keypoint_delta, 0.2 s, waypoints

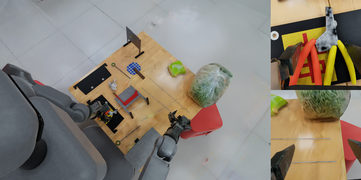R 289 984 237, 50 58 64, 79 0 -62, 88. L -176 1095 277, 38 90 22, 52 0 -86, 71. Camera 1111, 0 93 38, 100 0 0

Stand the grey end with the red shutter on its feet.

L500500500497500505503500495
